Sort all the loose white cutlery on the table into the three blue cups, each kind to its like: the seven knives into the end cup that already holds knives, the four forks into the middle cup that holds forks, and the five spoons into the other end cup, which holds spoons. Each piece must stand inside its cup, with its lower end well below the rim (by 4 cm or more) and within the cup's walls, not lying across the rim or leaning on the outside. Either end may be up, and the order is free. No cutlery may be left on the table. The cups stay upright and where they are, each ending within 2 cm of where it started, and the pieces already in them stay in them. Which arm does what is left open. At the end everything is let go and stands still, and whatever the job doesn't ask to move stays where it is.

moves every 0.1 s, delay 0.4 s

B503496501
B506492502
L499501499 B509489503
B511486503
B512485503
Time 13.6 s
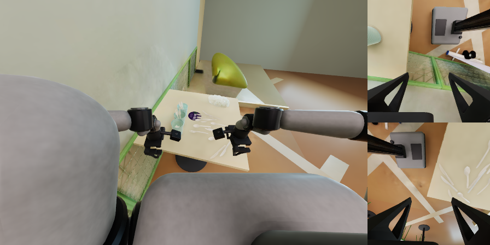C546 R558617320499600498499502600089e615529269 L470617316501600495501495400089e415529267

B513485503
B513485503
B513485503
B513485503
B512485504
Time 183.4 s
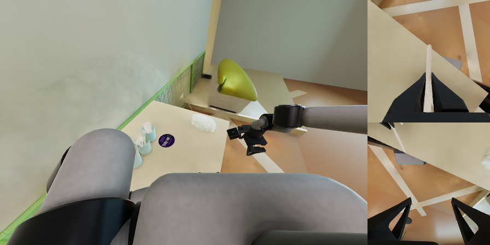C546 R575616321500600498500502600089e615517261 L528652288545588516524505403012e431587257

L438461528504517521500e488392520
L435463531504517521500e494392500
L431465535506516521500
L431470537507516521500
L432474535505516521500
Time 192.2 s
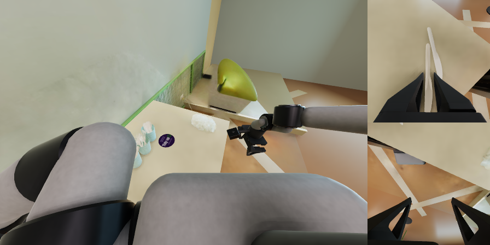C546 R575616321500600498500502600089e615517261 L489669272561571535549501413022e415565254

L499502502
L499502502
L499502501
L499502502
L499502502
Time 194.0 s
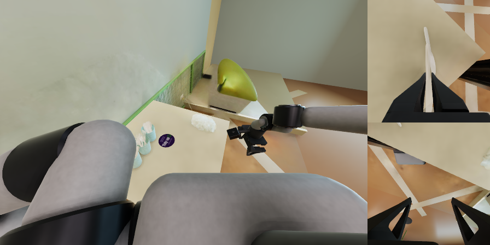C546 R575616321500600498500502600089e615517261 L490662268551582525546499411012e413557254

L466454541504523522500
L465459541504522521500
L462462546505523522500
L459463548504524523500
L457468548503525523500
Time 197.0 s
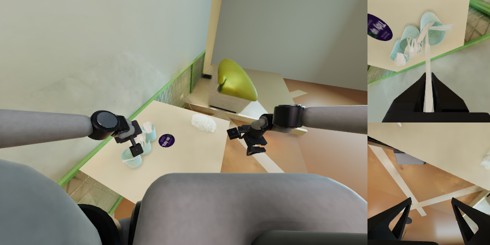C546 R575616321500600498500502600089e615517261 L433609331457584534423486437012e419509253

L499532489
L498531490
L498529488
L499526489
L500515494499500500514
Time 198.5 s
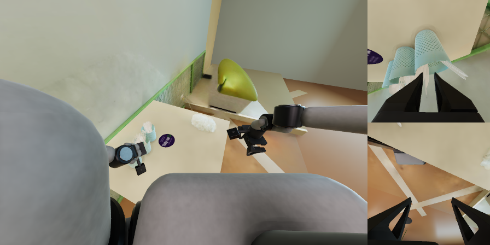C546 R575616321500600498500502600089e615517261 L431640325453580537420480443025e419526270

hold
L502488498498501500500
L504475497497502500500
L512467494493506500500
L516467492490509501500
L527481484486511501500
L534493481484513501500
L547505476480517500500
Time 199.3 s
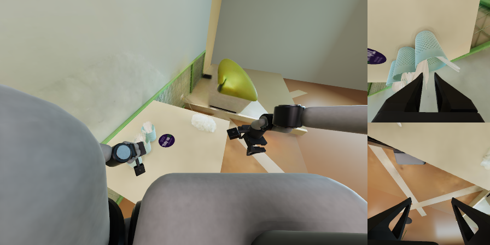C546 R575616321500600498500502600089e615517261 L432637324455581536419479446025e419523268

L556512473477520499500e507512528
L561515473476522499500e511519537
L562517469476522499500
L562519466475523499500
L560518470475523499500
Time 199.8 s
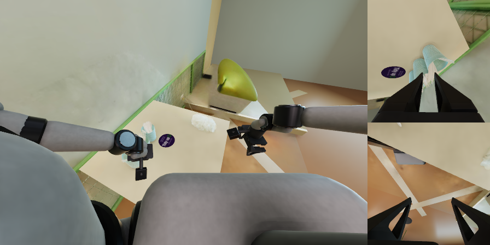C546 R575616321500600498500502600089e615517261 L448630314461589521409466477025e422516268

L560518471476523500500
L561519468476523499500
L562520467475523499500
L562520469475523499500
L557520471478521498500
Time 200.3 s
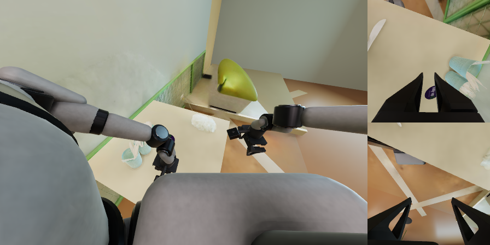C546 R575616321500600498500502600089e615517261 L477638299465594495410467528025e433529289

L551521473480519498500
L537526480484515499500
L529531486487512498500
L517526491492507498500e533526495
L510520495497503499500e520515495
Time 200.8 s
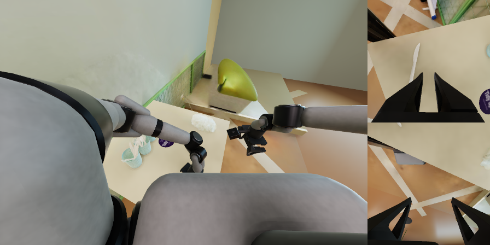C546 R575616321500600498500502600089e615517261 L503649285458586472428488569025e458552304

L508507497
L505502499
L504499498
L504498499
L504498499
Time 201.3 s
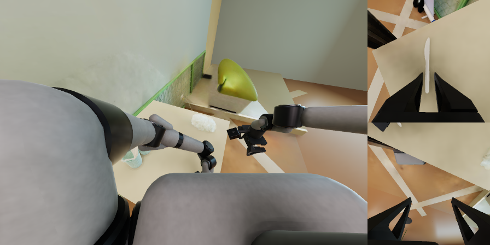C546 R575616321500600498500502600089e615517261 L511662280454582465439499579025e475566303

L504499499
L504499499
L503499499
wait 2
L501502500
L501504500
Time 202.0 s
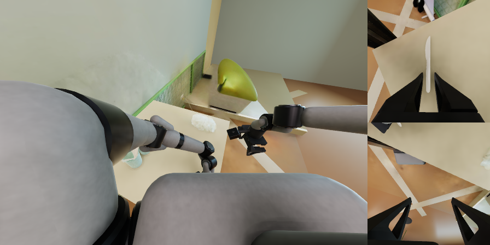C546 R575616321500600498500502600089e615517261 L512662280454582465439499579025e476567303

L501505500
L500505500
L500505501
L501506501
L501506501
L501505500
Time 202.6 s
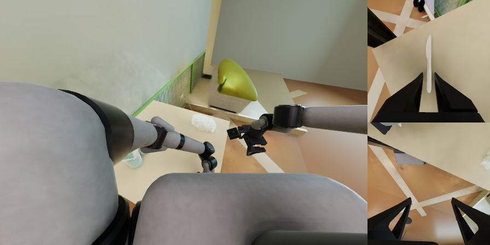C546 R575616321500600498500502600089e615517261 L513663280454582465439500579025e476568302

L501504500
L500505501
L500505501
L500505500
L501505500
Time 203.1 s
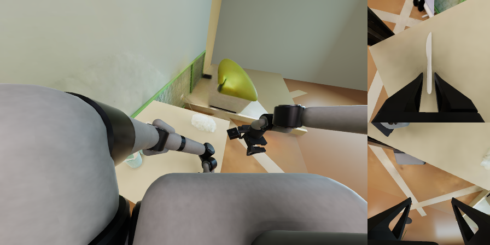C546 R575616321500600498500502600089e615517261 L513666280454582465439500579025e477570301

L501504500
L500504500
L500505501
L499504501
L500503500
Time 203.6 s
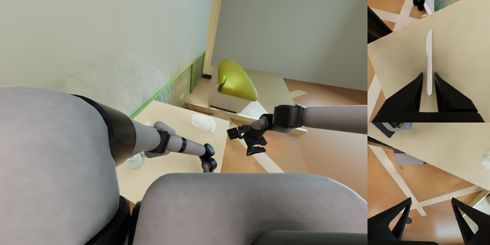C546 R575616321500600498500502600089e615517261 L514668280454582465439500579025e478572301

L500504500
L500504500
L500500500
hold
hold
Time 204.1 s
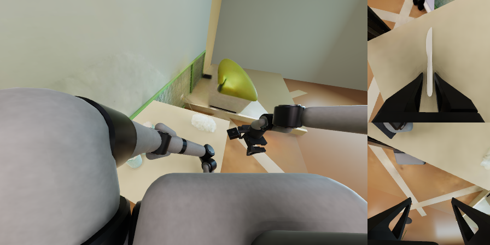C546 R575616321500600498500502600089e615517261 L514670280454582465439500579025e479573300

hold
L499501501500500500484
L499501501500500500484
L500501500500500500492
hold
hold
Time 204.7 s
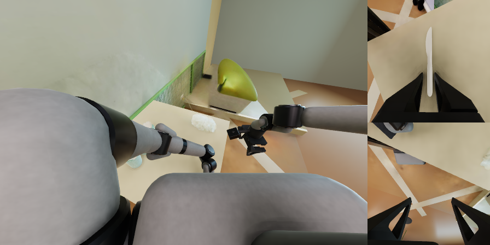C546 R575616321500600498500502600089e615517261 L514670280454582465440501580021e480573300

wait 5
L498491504503500497500
L497482507505500494500
L492470513509498491500
L486464520513496490500
L479457522514491494500
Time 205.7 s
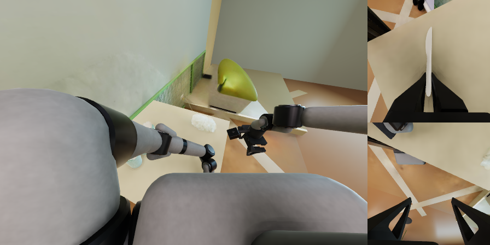C546 R575616321500600498500502600089e615517261 L514669280456582465440501580011e478572300

L474455524515485500500
L465457523515481503500
L460460522515481504500
L456462520515481505500
L456462518514481505500
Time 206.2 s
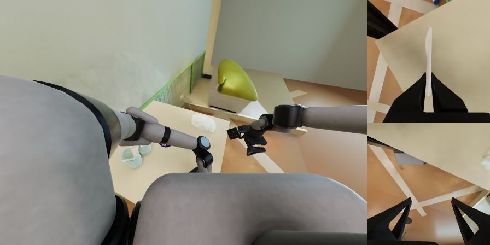C546 R575616321500600498500502600089e615517261 L512653285472593478433497574011e458557303

L457463518514481504500
L457464519514480504500
L456465519514481504500
L455467520514481504500
L453470521514480504500
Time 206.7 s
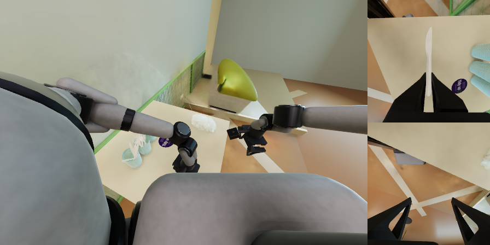C546 R575616321500600498500502600089e615517261 L496633295474596493413480545011e437534294

L454472521514480504500
L454474522515481503500
L454476523515481503500
L453480523514480502500
L453482523514480502500
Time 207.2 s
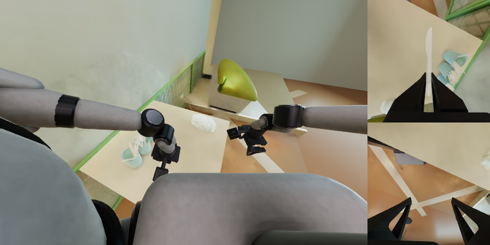C546 R575616321500600498500502600089e615517261 L475617306469595507406468508011e424516275

L451484523514480503500
L451486524514481503500
L452489524514481502500
L451489525515481502500
L454491524514482502500
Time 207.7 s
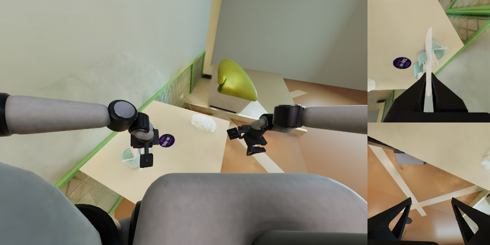C546 R575616321500600498500502600089e615517261 L456607317462591518410467472011e420509258

L457491523513483502500
L465495517510486501500
L471496514507489501500
L480497509504493500500
L487498507503496500500
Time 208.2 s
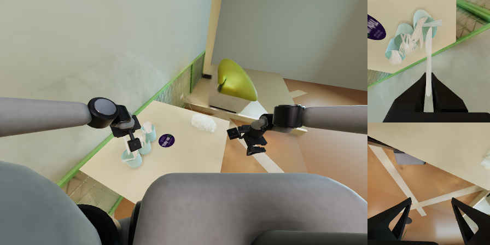C546 R575616321500600498500502600089e615517261 L429601332449582527428477434011e419508252

L496500502
hold
hold
hold
L500509491507496501500
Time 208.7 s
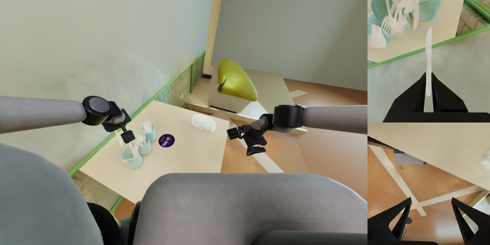C546 R575616321500600498500502600089e615517261 L418599338444578528438483423011e418509253

L500518481514492504500
L503542473512493504500
L503554478510494503500
L507552488504498501500
L508546491
L505537495
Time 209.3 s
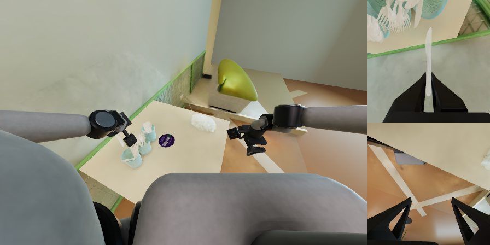C546 R575616321500600498500502600089e615517261 L417604335439571534445493417011e418512255

L504533495
L505530495
L505527496
L503514499501501500514
L502504501501501500514
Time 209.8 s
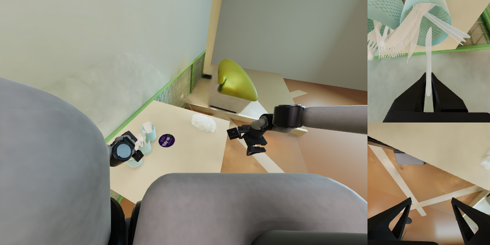C546 R575616321500600498500502600089e615517261 L418626329436568536449497414011e418525267

L500499501500500500509
hold
hold
hold
hold
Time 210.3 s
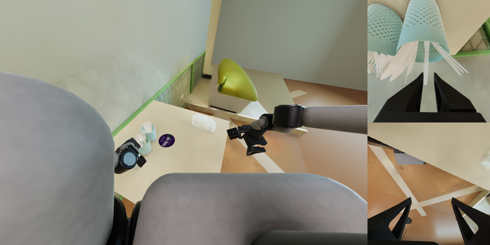C546 R575616321500600498500502600089e615517261 L420635327437569536448497414023e418532271

hold
hold
hold
hold
L500486500
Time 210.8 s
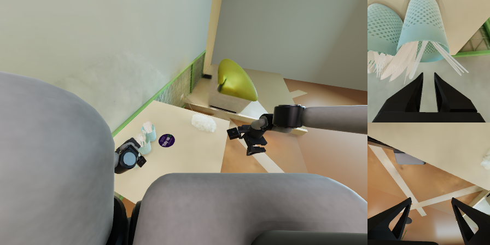C546 R575616321500600498500502600089e615517261 L420635327437569536448497414024e418531270

L500473500
L504461495501499501540
L508460487500499501540
L523469478499500501540
L530476473500500501532
L536485470500500500520
L537490472500500500507
L529493481e500508505
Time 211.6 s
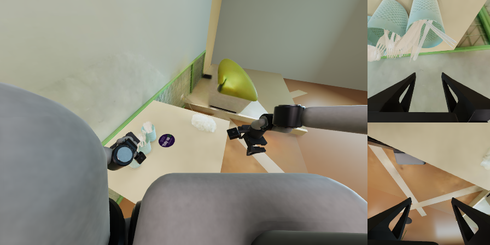C546 R575616321500600498500502600089e615517261 L424620325437568536448497415064e418522265

L521495487e498509502
L506501489
L501503492
L500502496
L500502497
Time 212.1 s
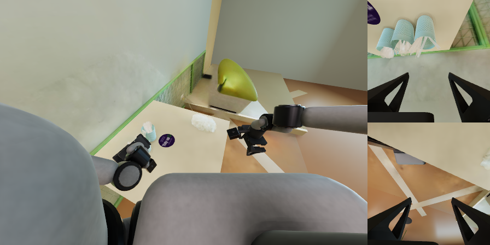C546 R575616321500600498500502600089e615517261 L439612314437568538447498415089e419520265

L500502497
L500502497
L500501497
L501501498
hold
hold
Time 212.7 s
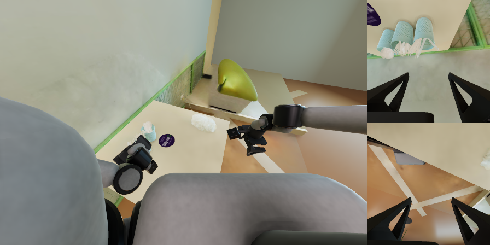C546 R575616321500600498500502600089e615517261 L440612312436568537448497415089e419521265

hold
hold
hold
hold
hold
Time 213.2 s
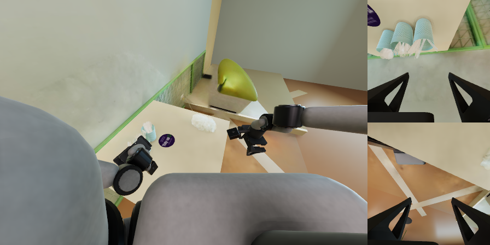C546 R575616321500600498500502600089e615517261 L441612311436568537448497415089e419521265

hold
hold
hold
hold
hold
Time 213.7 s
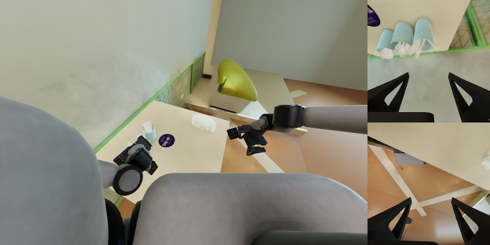C546 R575616321500600498500502600089e615517261 L441612311436568537448497415089e419521265

hold
hold
hold
hold
hold
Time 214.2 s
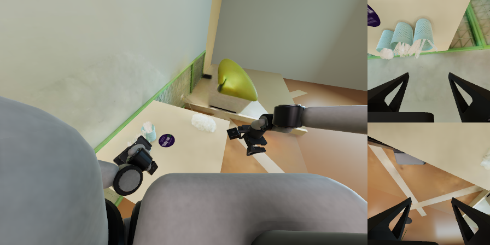C546 R575616321500600498500502600089e615517261 L441612311436568537448497415089e419521265

done
